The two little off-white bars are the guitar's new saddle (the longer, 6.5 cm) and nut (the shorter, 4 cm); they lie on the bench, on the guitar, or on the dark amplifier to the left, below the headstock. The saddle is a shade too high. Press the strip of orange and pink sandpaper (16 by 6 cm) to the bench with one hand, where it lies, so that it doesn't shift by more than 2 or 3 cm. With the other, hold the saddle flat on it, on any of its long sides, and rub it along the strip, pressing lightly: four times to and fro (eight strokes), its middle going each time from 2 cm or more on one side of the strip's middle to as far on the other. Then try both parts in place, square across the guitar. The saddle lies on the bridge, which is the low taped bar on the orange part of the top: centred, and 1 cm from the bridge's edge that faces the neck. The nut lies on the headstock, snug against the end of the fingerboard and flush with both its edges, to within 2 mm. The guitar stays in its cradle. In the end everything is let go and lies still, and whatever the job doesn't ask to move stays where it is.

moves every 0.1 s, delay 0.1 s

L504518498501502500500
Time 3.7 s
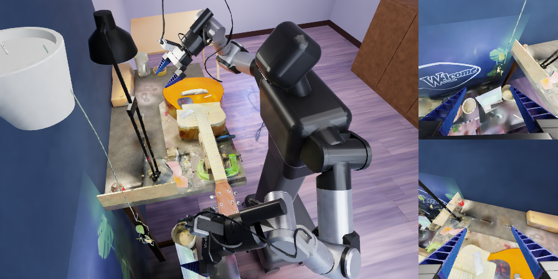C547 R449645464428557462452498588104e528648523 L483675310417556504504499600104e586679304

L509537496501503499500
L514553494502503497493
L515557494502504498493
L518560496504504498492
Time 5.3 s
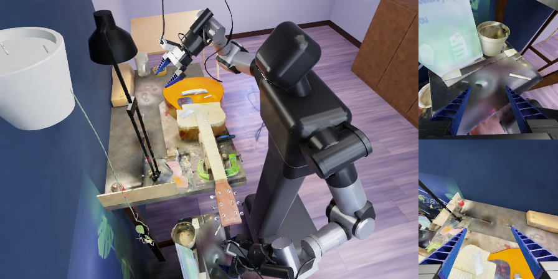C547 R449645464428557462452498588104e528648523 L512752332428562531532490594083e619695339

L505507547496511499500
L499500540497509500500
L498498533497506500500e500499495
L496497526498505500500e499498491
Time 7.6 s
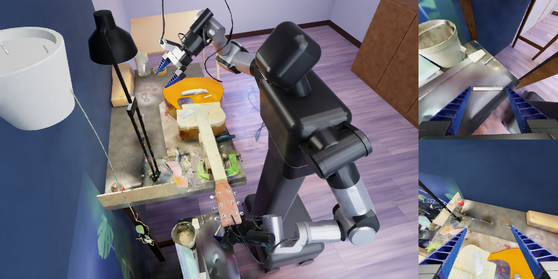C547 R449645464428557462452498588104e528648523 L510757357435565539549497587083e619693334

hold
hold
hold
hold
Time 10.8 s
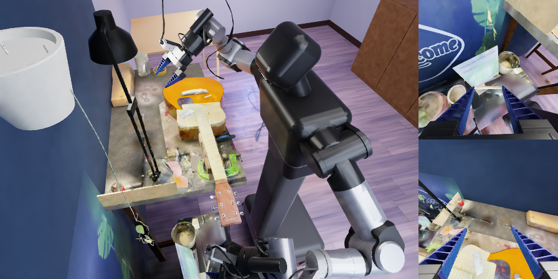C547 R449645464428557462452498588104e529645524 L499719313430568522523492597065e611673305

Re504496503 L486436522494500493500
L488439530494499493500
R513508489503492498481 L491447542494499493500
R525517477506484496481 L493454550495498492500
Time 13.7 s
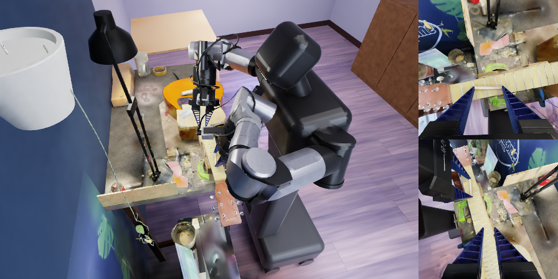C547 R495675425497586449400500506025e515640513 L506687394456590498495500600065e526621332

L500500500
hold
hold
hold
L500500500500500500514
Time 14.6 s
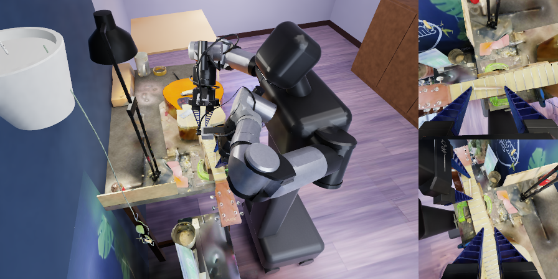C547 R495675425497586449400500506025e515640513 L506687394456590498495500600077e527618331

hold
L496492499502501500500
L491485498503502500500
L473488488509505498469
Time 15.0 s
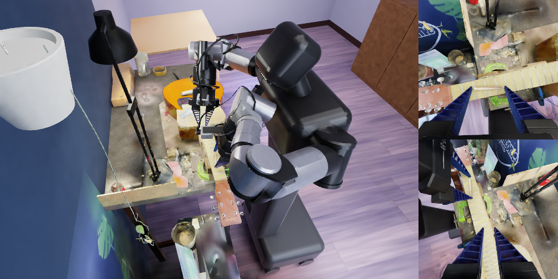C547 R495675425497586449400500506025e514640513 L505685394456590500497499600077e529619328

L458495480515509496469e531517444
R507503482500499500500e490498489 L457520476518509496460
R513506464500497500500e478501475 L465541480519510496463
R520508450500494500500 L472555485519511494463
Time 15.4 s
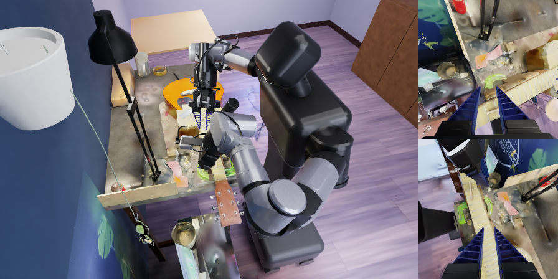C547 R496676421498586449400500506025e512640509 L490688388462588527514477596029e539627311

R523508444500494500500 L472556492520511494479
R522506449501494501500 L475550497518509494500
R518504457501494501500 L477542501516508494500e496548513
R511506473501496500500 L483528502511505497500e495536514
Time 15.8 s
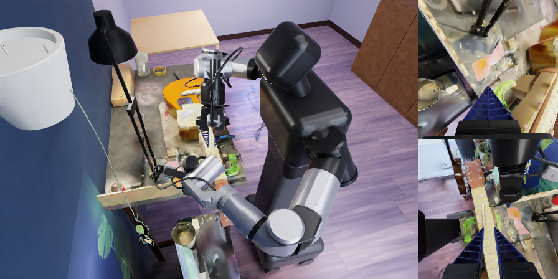C547 R505679399501586449400500498025e501642492 L480709386476580556529451582000e544645306

R506509486 L489519500506501498500
R502506494 L495507501
R501502498 L499502500
hold
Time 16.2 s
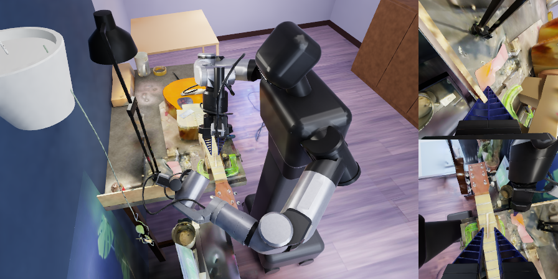C547 R507681394503586450400500495025e498643484 L476715387480575563530444577000e543654309

hold
R501502499
R501505498
R503507498
R502504499
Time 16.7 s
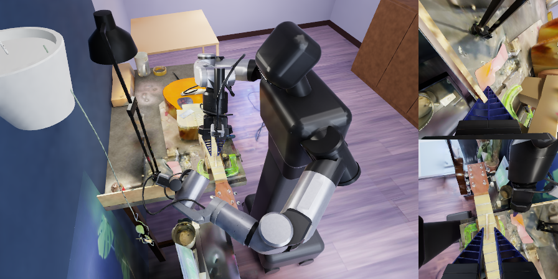C547 R507682393502586449400500496025e498643484 L476715387480575563530444577000e543654309

R502504499
R502505498
R503507498
R503507499
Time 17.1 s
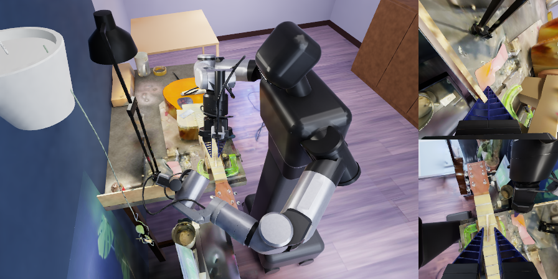C547 R507684393502586449400500496025e498644484 L476715387480575563530444577000e543654309

R502507500
R502505500
R502504499
R501504499
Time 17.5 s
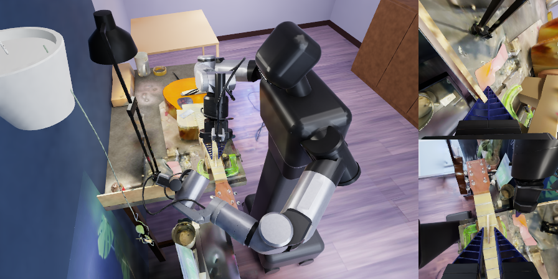C547 R507686392502586449400500496025e499646484 L476715387480575563530444577000e543654309

R501505500
R501505500
R501504500
R501504500
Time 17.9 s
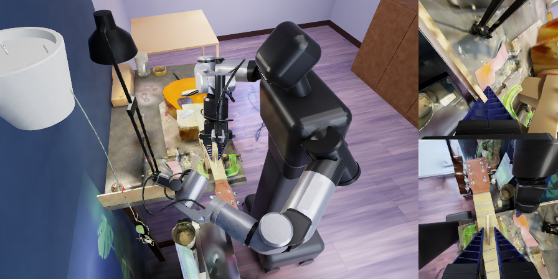C547 R507687392502586449400500496025e499646484 L476715387480575563530444577000e543654309

R502504500
R500500500
hold
hold
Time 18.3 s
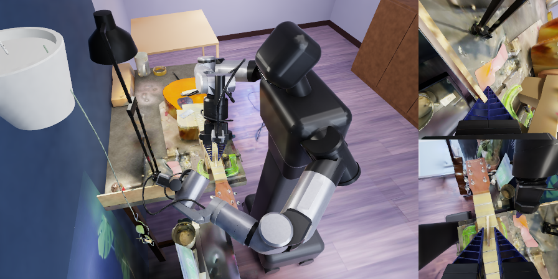C547 R507688392502586449400500496025e499647484 L476715387480575563530444577000e543654309

hold
hold
R502499500500500501494
R502497500500500501494
R501497499499500500492
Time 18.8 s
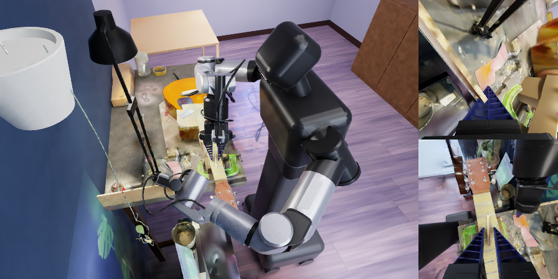C547 R507687392502586449400500496021e499647484 L476715387480575563530444577000e543654309

R501498499499500500494
hold
hold
hold
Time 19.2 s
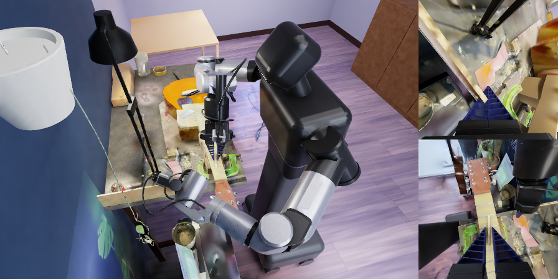C547 R508687392502586449400500495015e499646484 L476715387480575563530444577000e543654309

hold
R500500500500500500495
R499500500500500500495
hold
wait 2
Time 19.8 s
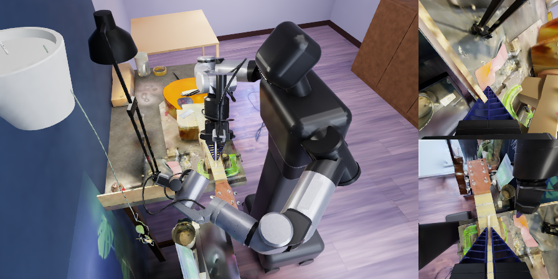C547 R508687392502586449400499495010e499646484 L476715387480575563530444577000e543654309

hold
R500500500500500500490
R500500500500500500490
hold
hold
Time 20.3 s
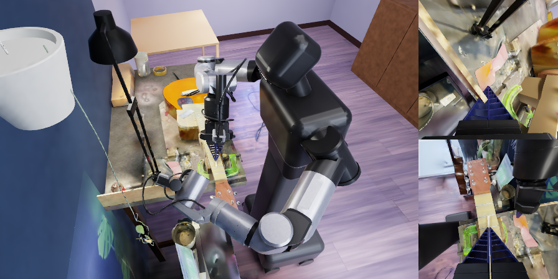C547 R508687392502586449400499495004e499646484 L476715387480575563530444577000e543654309

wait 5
R495492503
R491484505
R468480511
R450482517
R439495518
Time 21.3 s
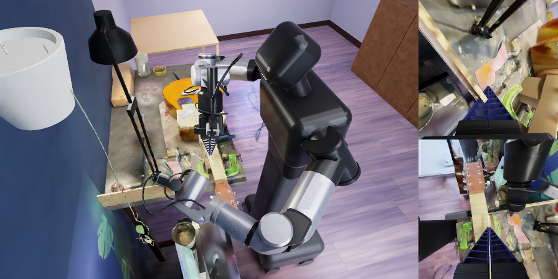C547 R499681395503586449400499494004e499644486 L476715387480575563530444577000e543654309

R437507515
R441524513
R445535511
R460550509
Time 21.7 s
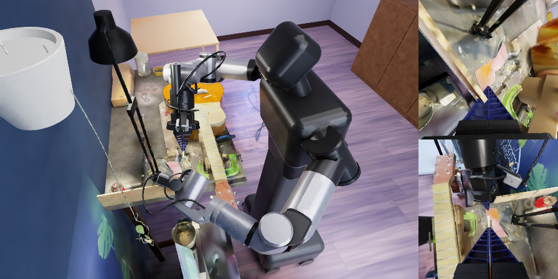C547 R474685401501586448400498494004e500645488 L476715387480575563530444577000e543654309

R471558508501502498497
R490558507
R501552507
R507537504
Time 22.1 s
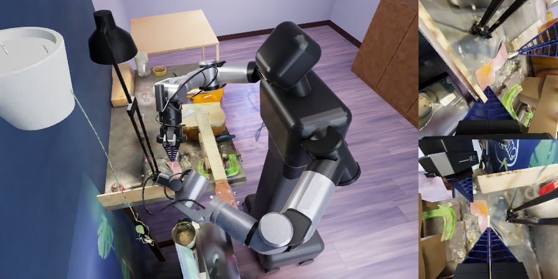C547 R463707404501586449400499496004e502654487 L476715387480575563530444577000e543654309

R508524502
R504510499
R503504500
hold
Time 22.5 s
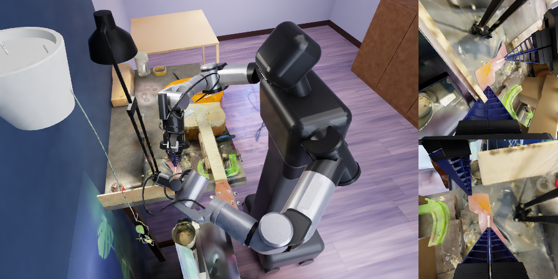C547 R465716405502586449400500496004e504658489 L476715387480575563530444577000e543654309

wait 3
L499502501
L499505501
L499507502
L499509501
L500507501
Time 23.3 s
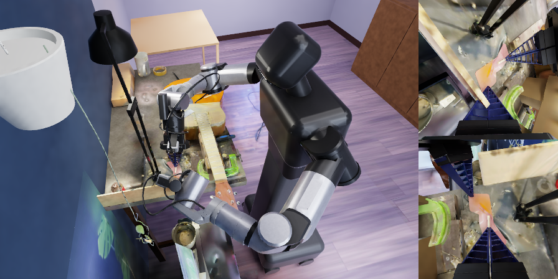C547 R465716405502586449400500496004e504658489 L476717387480575563530444577000e543655310

L500506500
L500505500
L500505500
L500505500
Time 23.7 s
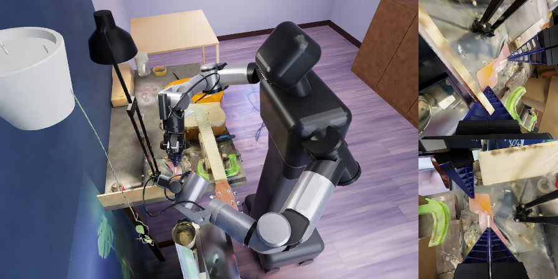C547 R465716405502586449400500496004e504658489 L475718387480575563530444577000e543656310

L500505499
L501505499
L501504498
L501504498
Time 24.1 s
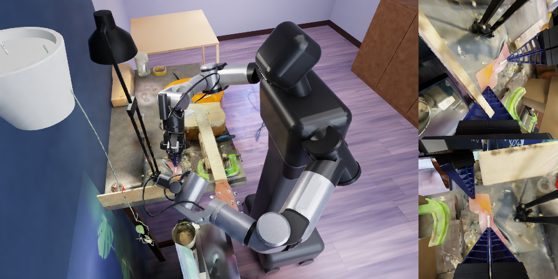C547 R465716405502586449400500496004e504658489 L475719388480575563531443577000e543656310

L501504498
L501504498
L501504498
L501504498
L501504498
L501504498
L501504498
L501504498
L501504498
R500502500 L501505498
R500506499 L501505498
R501509500 L501504498
R501509501501500500497 L501504498
R500507501 L501504498
R500505500 L502504498
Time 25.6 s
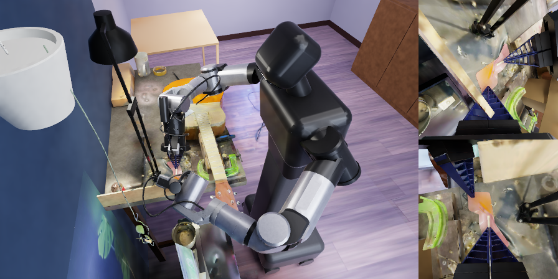C547 R466719405502586450400500496004e504659489 L475719388480575563531443577000e543656310

R500504500 L502504498
R501503501 L501504498
R501502502 L501504498
R501501502 L501504498
R501501502 L501504498
R501501502 L502504498
R501501502 L502504498
R501501502 L501504498
R500501501 L501504498
L502504498
R501501498 L501504498
R503501494 L501504498
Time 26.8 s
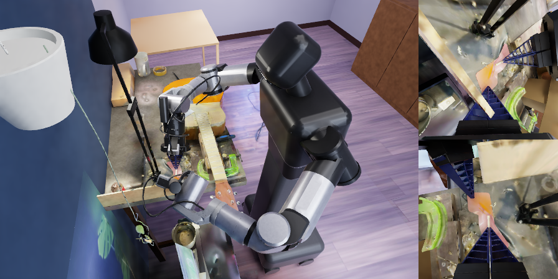C547 R466719404502586450400500496004e504660488 L475719388480575563531443577000e543656310

R504500490 L501504498
R504499492 L502504498
R503499493 L502504498
R503499492 L501504498
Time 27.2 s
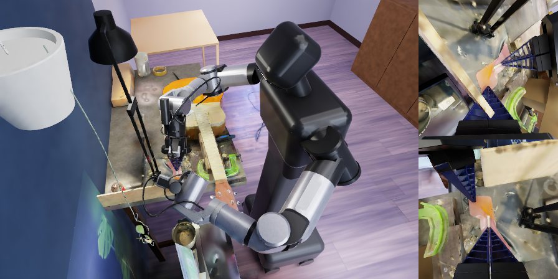C547 R467719402502587450400500496004e504660487 L475719388480575563531443577000e543656310

R504499490 L501504498
R504500489 L502504498
R502499492 L501504498
R502499492 L501504498
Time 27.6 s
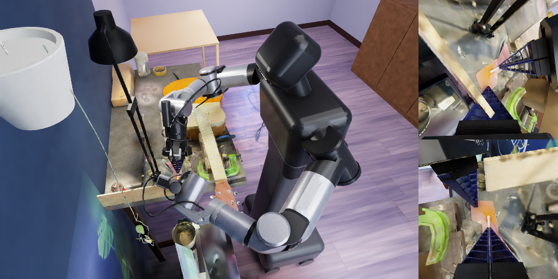C547 R468719399502587450400500496004e503660485 L475719388480575563531443577000e543656310

R503500491 L502504498
R503500489 L502504498
R503499489 L501504498
R502499492 L501504498
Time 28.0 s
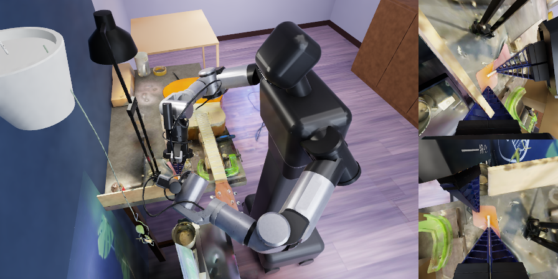C547 R470719395502587450400500496004e503660483 L475719388480575563531443577000e543656310

R502499493 L502504498
R502499491 L502504498
R503500489 L501504498
R502499492 L501505498
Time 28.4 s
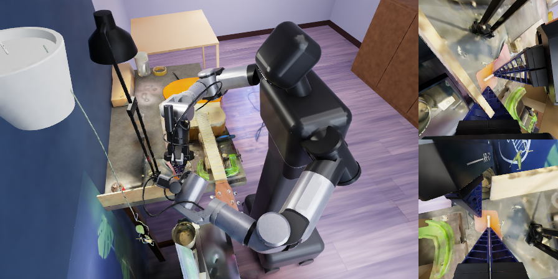C547 R471719392502587450400500496004e502661481 L475719388480575563531443577000e543656310

R499499500 L502505498
R497499506 L502504498
R495500508 L501504498
R496500506 L501504498
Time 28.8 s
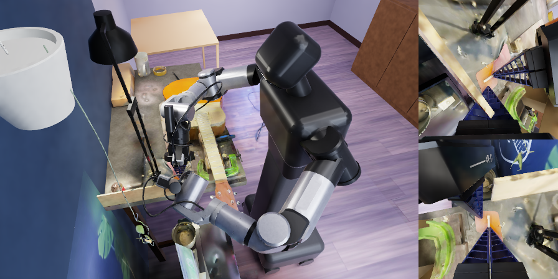C547 R471719393502587450400500495004e502661481 L475719388480575563531443577000e543656310

R496500506 L502504498
R495500508 L502504498
R494499510 L501504498
R494499510 L501504498
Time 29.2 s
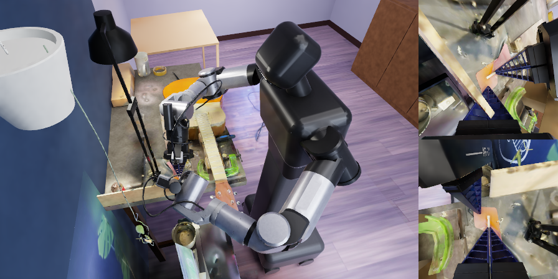C547 R470719395503587450400500495004e503660483 L475719388480575563531443577000e543656310

R495500507 L502504498
R496500507 L502504498
R495500509 L502503498
R495501510 L501503498
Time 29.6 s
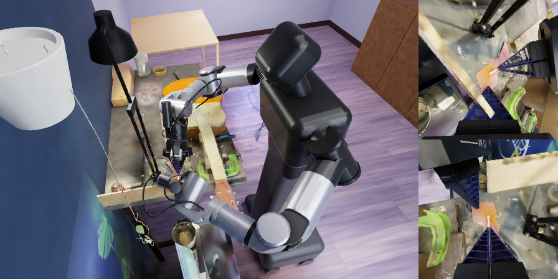C547 R469719398502587450400500495004e503660485 L475719388480575563530443577000e543656310

R495501510 L501504498
R495501508 L502504498
R495501508 L502504498
R495501510 L501504498
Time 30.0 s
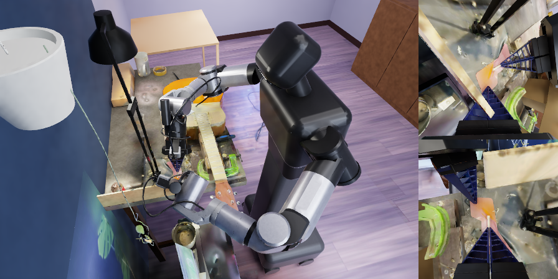C547 R467719401502586450400500495004e504660487 L475719388480575563530443577000e543656310

R495500512 L501505498
R496500509 L502505498
R499501500 L502505498
R501500494 L501504498
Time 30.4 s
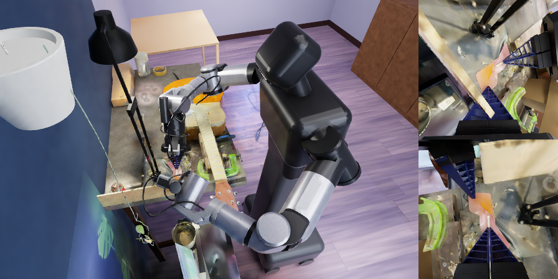C547 R466719404502586450400500495004e504659488 L475719388480575563531443576000e543656310

R502500491 L501504498
R502499493 L502504498
R503499493 L502504498
R503499492 L502504498
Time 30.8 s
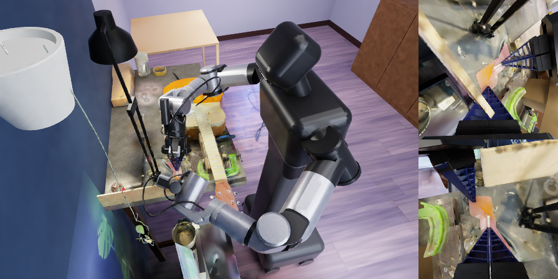C547 R467719402502587450400500496004e504660487 L475719388480575563531443576000e543656310

R504500490 L501504498
R503500489 L501503498
R503499492 L502503498
R503499492 L502504498
